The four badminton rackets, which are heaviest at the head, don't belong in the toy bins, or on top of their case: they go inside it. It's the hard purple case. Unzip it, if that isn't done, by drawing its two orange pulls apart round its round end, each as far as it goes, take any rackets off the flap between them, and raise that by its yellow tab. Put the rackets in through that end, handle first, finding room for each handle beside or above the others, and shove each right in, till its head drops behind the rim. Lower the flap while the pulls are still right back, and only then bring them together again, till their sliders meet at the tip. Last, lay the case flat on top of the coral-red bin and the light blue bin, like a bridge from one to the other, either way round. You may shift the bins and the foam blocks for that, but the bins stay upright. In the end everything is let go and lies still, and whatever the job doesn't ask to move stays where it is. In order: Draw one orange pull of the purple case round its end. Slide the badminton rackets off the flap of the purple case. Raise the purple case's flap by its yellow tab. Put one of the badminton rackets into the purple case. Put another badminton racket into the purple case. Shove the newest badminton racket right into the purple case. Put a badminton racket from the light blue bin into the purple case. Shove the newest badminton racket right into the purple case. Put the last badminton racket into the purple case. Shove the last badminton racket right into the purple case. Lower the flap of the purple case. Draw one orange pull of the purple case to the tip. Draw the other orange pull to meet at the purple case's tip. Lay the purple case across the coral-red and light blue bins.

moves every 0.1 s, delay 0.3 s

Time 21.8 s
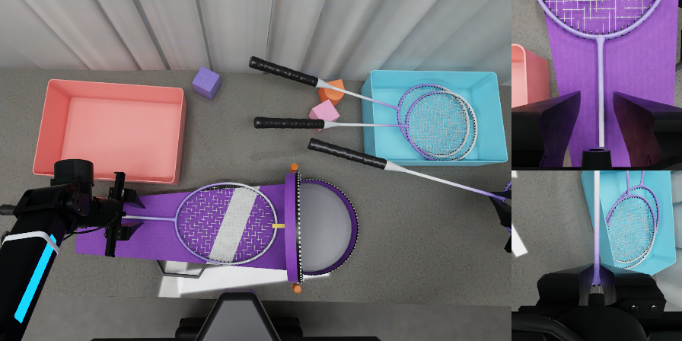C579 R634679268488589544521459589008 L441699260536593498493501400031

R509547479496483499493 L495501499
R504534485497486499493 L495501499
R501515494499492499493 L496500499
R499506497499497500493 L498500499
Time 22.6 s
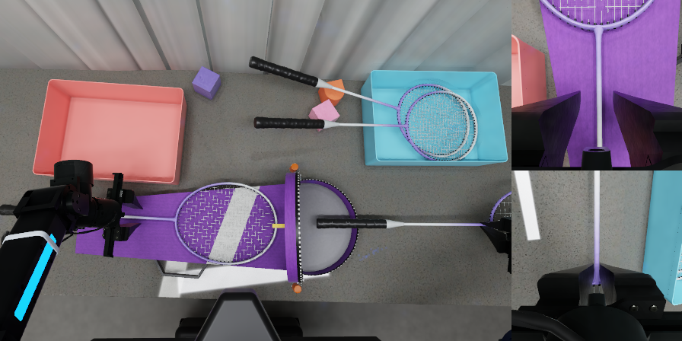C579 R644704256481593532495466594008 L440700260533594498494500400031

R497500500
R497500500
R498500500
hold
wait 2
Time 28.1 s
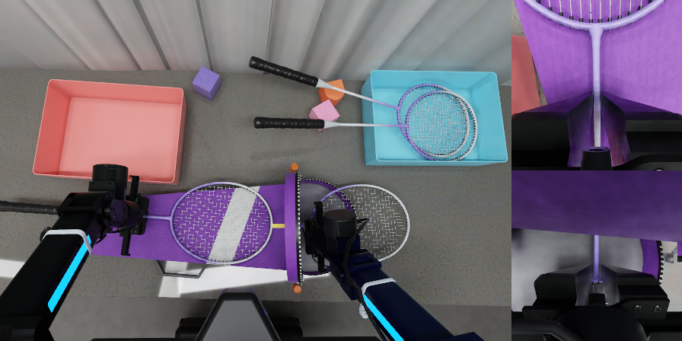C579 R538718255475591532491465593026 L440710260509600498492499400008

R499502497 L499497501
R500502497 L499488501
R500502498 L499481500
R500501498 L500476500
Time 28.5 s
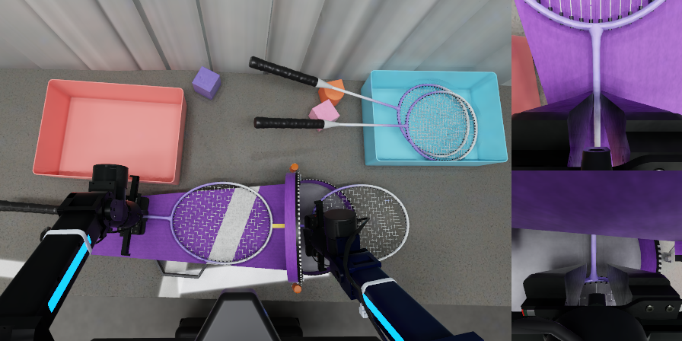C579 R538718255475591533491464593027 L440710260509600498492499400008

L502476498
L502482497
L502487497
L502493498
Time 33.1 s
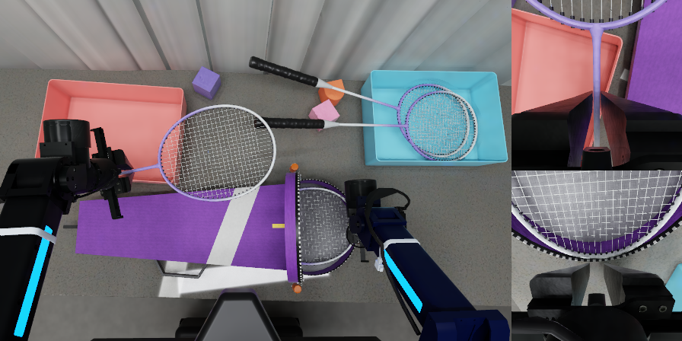C579 R571715256529596502498499600018 L442678284518596522521518404008

R476454481512496499514 L539487522505500498493
R464450476517493499508 L541489519505501498493
R461449476520493499500 L541490517505502499493
R460445486522494501500 L542490515506503499493
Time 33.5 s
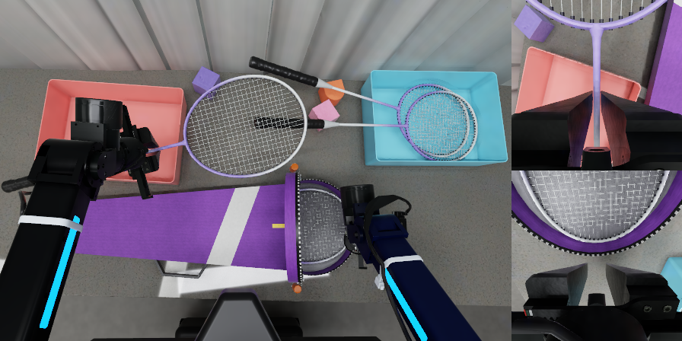C579 R566704253529595508496493600027 L457671294523593530524524406008

R462442494521496502500 L544491513506504500493
R466439507520497503500 L545491512506506500493
R469436517519498504500 L545492510506507500493
R473439530518500505500 L545492505506509500493
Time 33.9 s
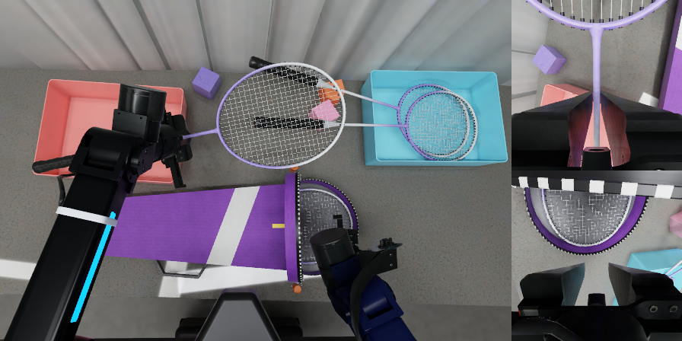C579 R548681246524589540485463592031 L476665300526590535520531407008

R474443538516501506500 L545492503507511500493
R475452549515503506500 L545490500508514499493
R474458557515504507500 L544488498509516499493
R476469563514505507500 L543485497509518498493
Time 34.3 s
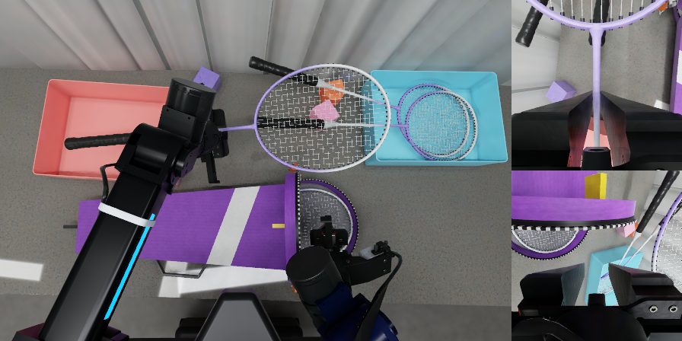C579 R538660254517579558486443581031 L492661302531587538511537408008

R478475566514505508500 L542484495509519497493
R484484551510504506500 L530490496507515498493
R489489536508503504500 L520495498505511499493
R495493519504501502500 L510499503504506499493
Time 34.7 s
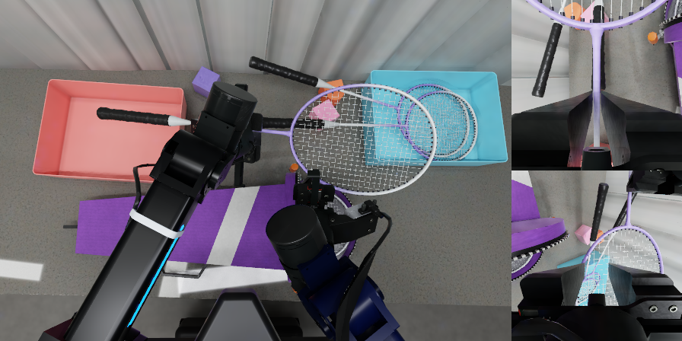C579 R526646279514568572497428569031 L510655299542582539491547412008

R499496509 L505501504503503500493
R500497504 L503502505
R500498503 L502501504
R500498503 L502501504
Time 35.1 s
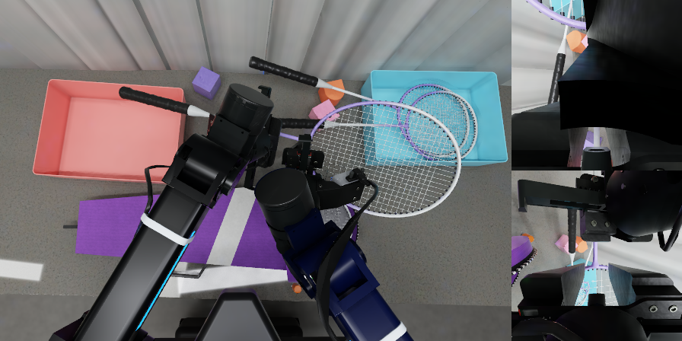C579 R523643287513564575501424565031 L515653297546580538484550415008

R500498503 L502501505
R500499503 L502501504
L501501502
hold
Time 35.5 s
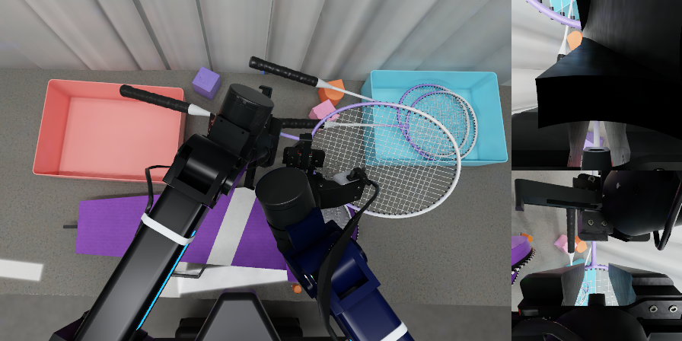C579 R523643287513564576501424564031 L515653298546580538483551415008

hold
hold
hold
R500503503
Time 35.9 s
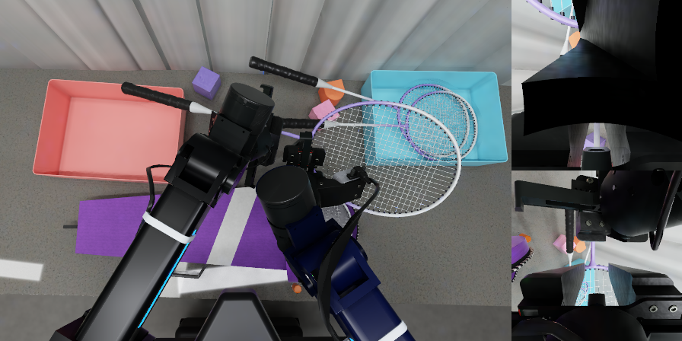C579 R523643288513564576501423564031 L515653298546580539483551416008

R500506507
R502513515
R503518521
R503518521
R502515518
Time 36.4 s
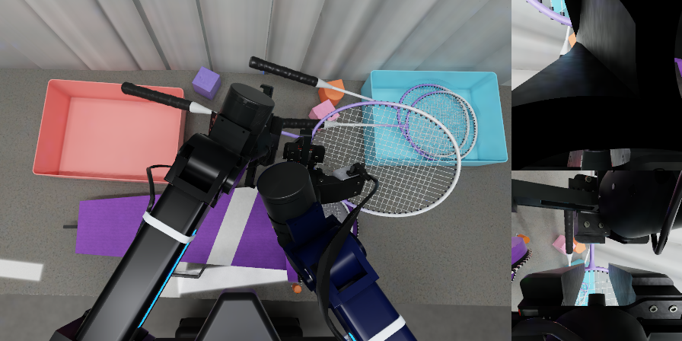C579 R524645291513564576501423564031 L515654298546580539483551416008

R500507510501500501469
R500502504501500500469
R499499501501500500483
R499497501501500500493 L499503498
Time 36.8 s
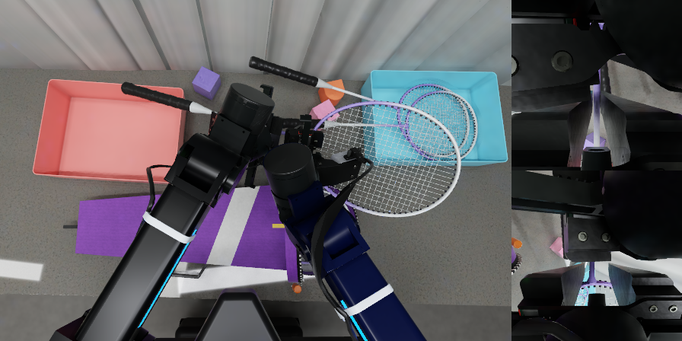C579 R525651297513564575501424565018 L515653298546580539483551416008

R499498501501500500493 L499503498
R499498501501500500493 L499502498
R499498501 L499502498498500500525
R499498501 L499502498498500500525
R505498500500500500493 L495494495499500500519
R511499497498499500493 L490484495
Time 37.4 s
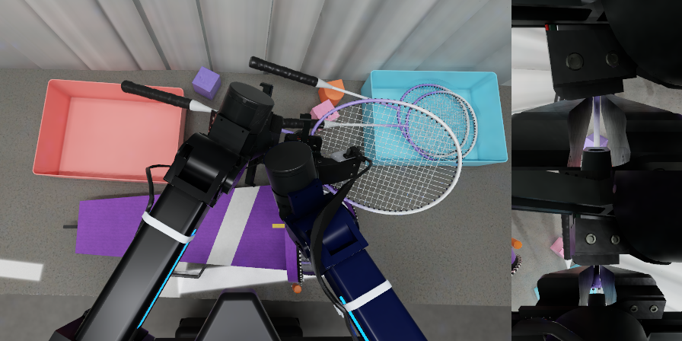C579 R525652297513564575501424565008 L515653299547579540483552416010

R537499492493498501493 L482485484498498501500
R560500486488497501493 L476491476495496502500
R573502482485496500493 L475516467489494505500
R572505479484494500493 L476537463484491506500
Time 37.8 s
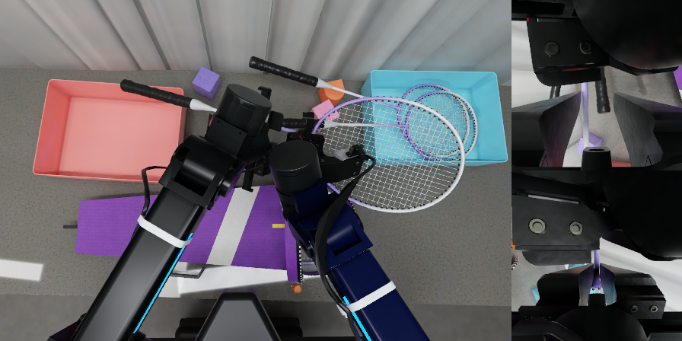C579 R527651297512565575501424565008 L514651295547580537482549415031

R570506477485493501493 L480554464482490507500
R570504477487494502493 L484558468484490507500
R569503478489495503493 L489561475486491506500
R569504478490496504493 L492562479487491505500
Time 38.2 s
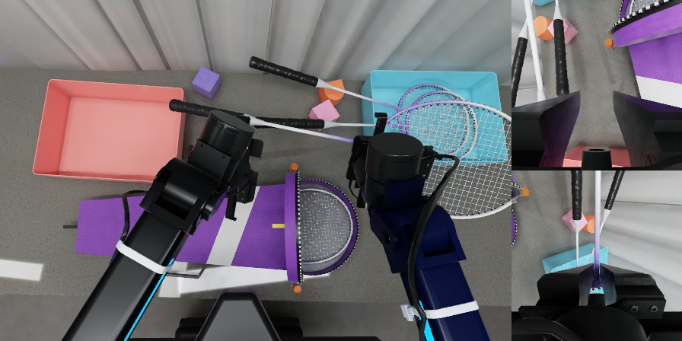C579 R559651292509578562500438578008 L504663279537590522486529405031

R569509480491498505493 L493563482488492505500
R568513481492500505493 L493563483488492505500
R566518483493501505493 L496546489491493504500
R566521484495502506493 L498530494495495502500
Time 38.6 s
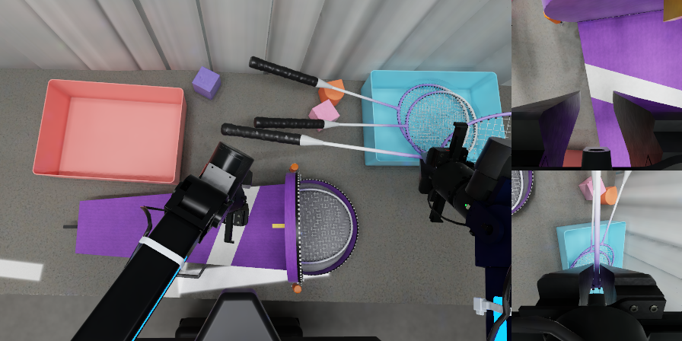C579 R589652285504585553502447585008 L500687268528596507493509401031

R563528483495503506493 L499513499498497501500
R560533482495503506493 L499505501
R552541479495500505493
R547547476496498505493
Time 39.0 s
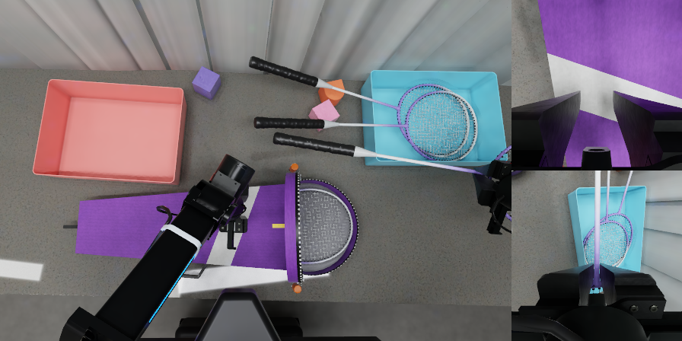C579 R616660279502589546509454588008 L499701264524597500498500400031

R539553473496494506493
R533556472497491506493
R522559469497487506493
R514561468497484506493
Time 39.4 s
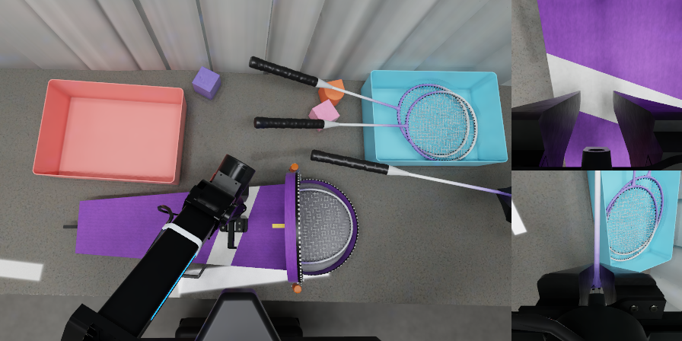C579 R637678270497592540512461591008 L499701265525597500498500400031

R505549475498486506493
R500535482499489505493
R497515493501494503493
R496505498501498503493
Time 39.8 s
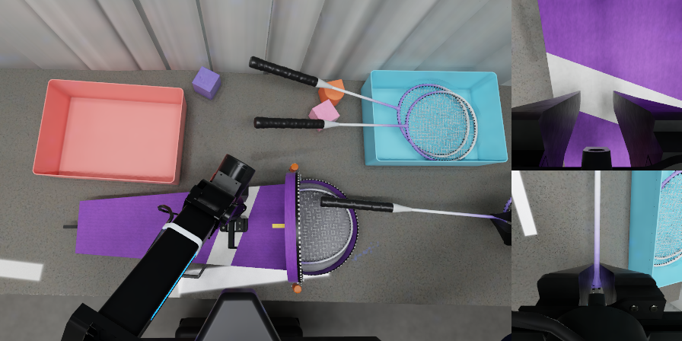C579 R645701258485593533499467594008 L499701265524597499499500400031

R496501500501500503493
R495500499501500503493
R495500499501500503493
R496500499500501503493
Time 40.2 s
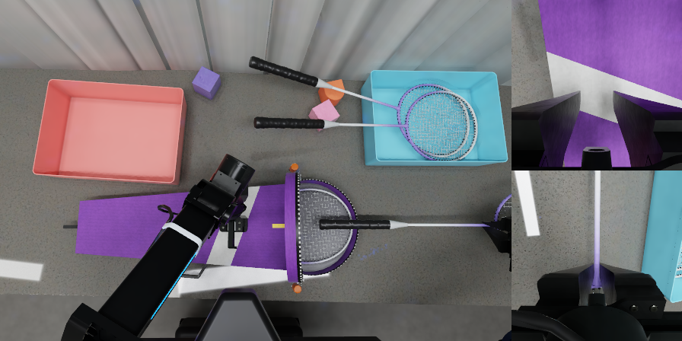C579 R645704256483593532494466594008 L499701265524597499499500400031

R496500499
R497501499
hold
hold
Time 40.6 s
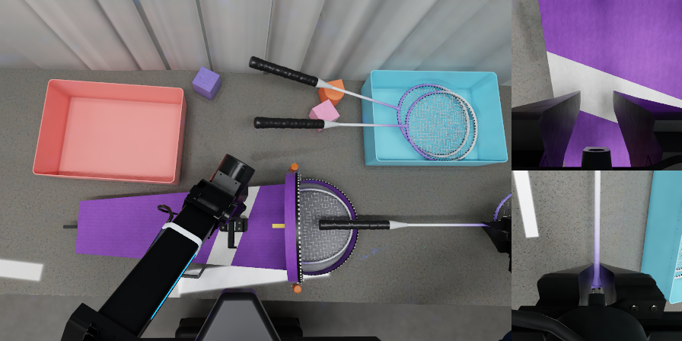C579 R644704256481593533495466594008 L499701265524597499499500400031

hold
R495501500 L500503500
R492502500500500499493 L500505500
R484502501501500496493 L500512500
R479500504501499493493 L500517501
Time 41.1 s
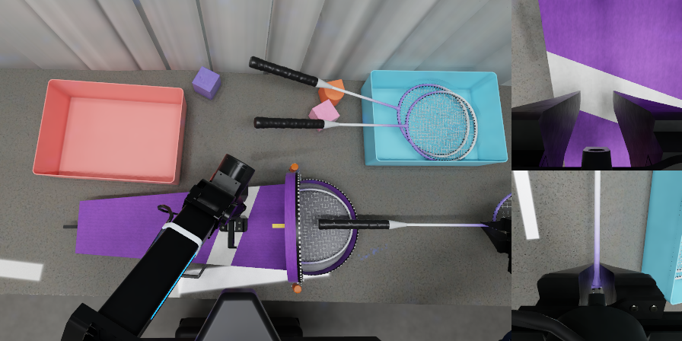C579 R644704256481593533495466594008 L499701265524597499499500400031

R475502505501499494493 L501518501
R473505504501500496493 L501516501
R471507503501501499493 L501513501
R470506503501501500493 L501511501
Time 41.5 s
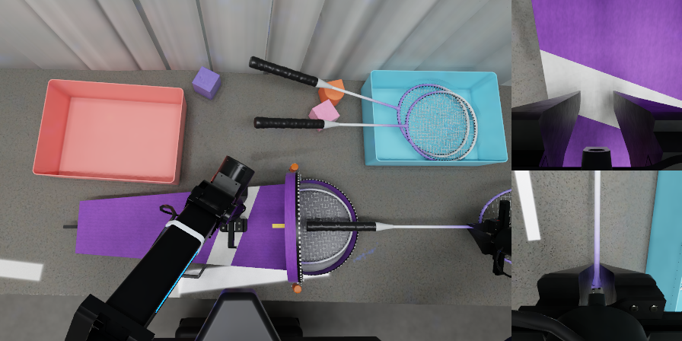C579 R634707256482593532494466594008 L499707264524597499499499400031

R469505504501501501493 L501509501
R468504504501500501493 L501510501
R465503504501501501493 L501511501
R462502505 L501511501
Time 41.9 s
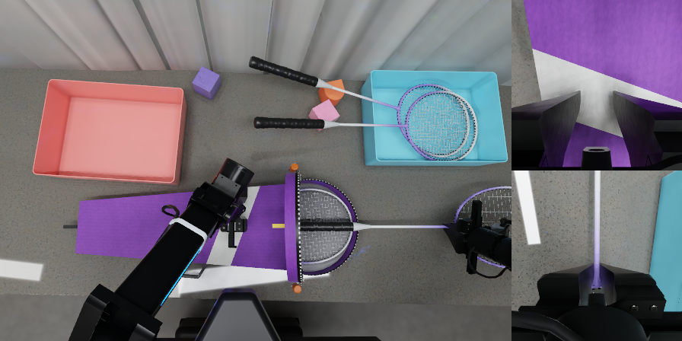C579 R621710255480593532495467594008 L499710264524597499499499400031

R459501505502502500493 L501511502
R458501505502503499493 L501511502
R456500505501504498493 L501511501
R453500506501504497493 L501511501
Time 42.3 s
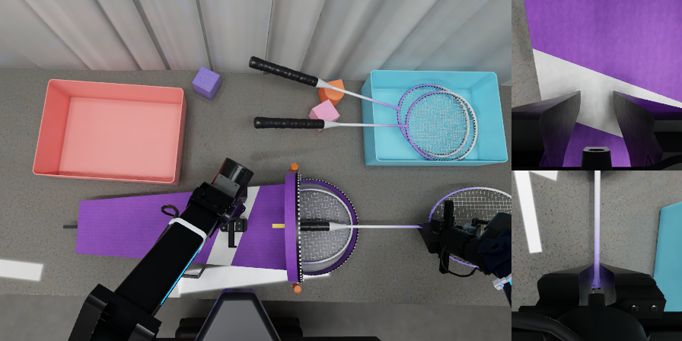C579 R607712255478592532496467594008 L499710264524597499500499400031

R452500506501504497493 L501511502
R452500505502504497493 L501511502
R453499506502504498493 L501511502
R453499507502504498493 L501511502
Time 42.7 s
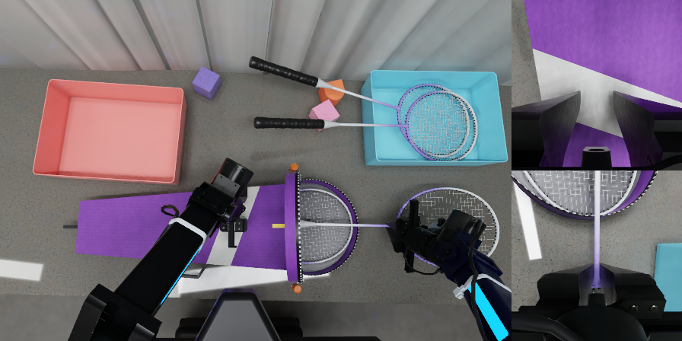C579 R584713256478592532499467594008 L499710264524597499500499400031

R454500507501503498493 L501511502
R456501506501503498493 L501511502
R461503505502503498493 L501511502
R465504505502503499493 L501511501
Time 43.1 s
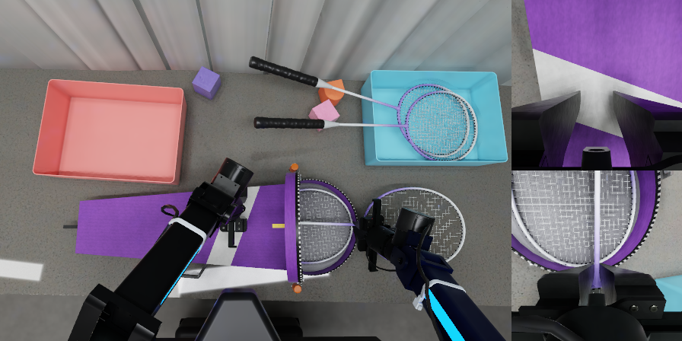C579 R566714256478592533500466594008 L499710264524597499500499400031

R467506506502503499493 L501511502
R466507505501503499493 L501511502
R470506504 L501511501
R475504505502502499493 L501511501
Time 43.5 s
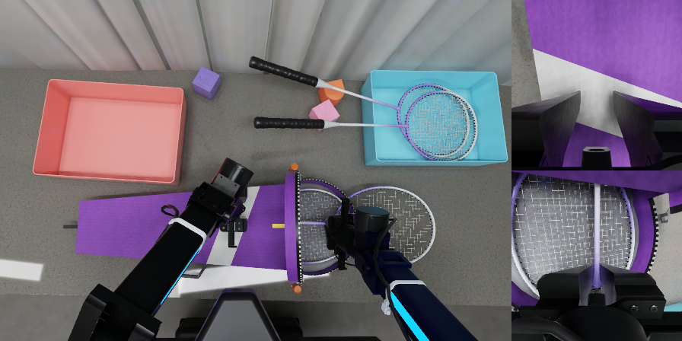C579 R547716257477592533500466594008 L499710264524597499500499400031

R489501506503502499521 L501511502
R498498506503502498521 L501511502
R503498505502502498515 L501511502
R503499503 L501511502
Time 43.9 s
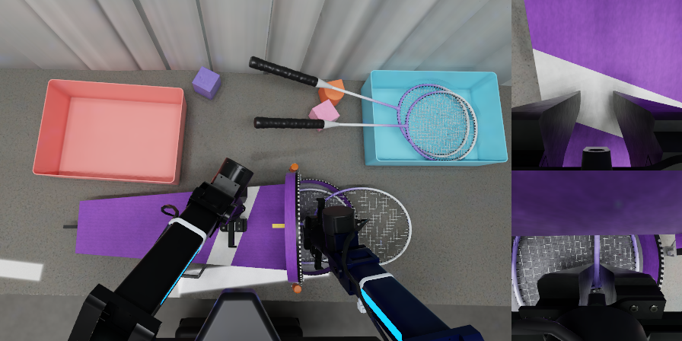C579 R536719257476592532501467594012 L499710264524597499500499400031

R503499503 L501511502
R503499502 L501511502
R502499502 L501511502
R502499501 L501511501
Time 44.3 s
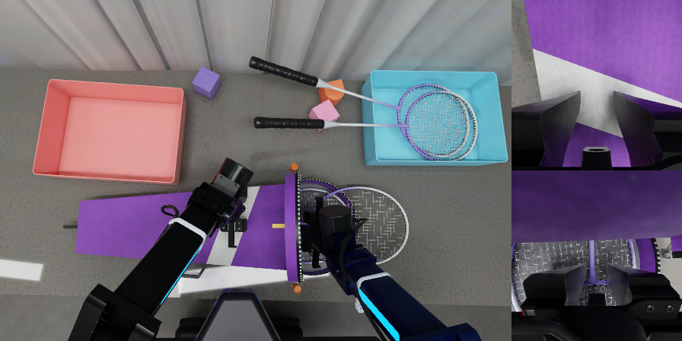C579 R537718258477591534501466594027 L499710264524597499500499400031

L501511501
L501511502
L501511502
L501511501
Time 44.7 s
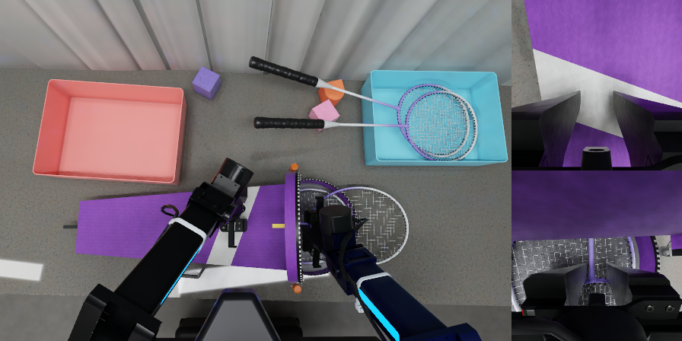C579 R537718258478591534502465594027 L499710264524597499500499400031

L501511501
R502494498495500499500 L501511502
R504488497489500498500 L501511502
R513478492480499496500 L501511501
R521472486472499494500 L501511501
R541477482475499490491 L501511502
R557487480481499487491 L501511501
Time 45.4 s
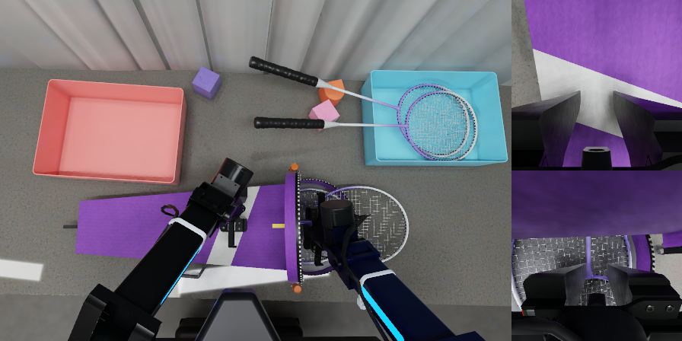C579 R538714259480594527501472596027 L499710264524597499500499400031

R573496482488499485494 L501511501
R579498488493499484500 L501511501
R582498492497498484500 L501511501
R582497494498497484500 L501511502
